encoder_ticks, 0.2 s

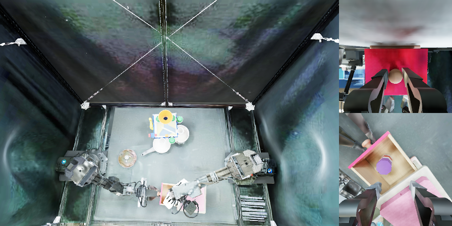R joints 21 16 -6 0 79 -114, -154 -59 148, 1 0 -100, 72 -69 1, 46. L joints -33 21 49 -35 -54 12, -157 39 53, -7 -95 -32, 100 -7 0, 21. Camera -188 -37 1241, 41 1 -91, 1 -100 -1
2289,2225,1980,2047,2950,747,46,1673,2288,2605,1654,1428,2189,21

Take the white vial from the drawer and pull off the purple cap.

2293,2241,1967,2047,2947,717,47,1673,2288,2605,1654,1428,2189,12
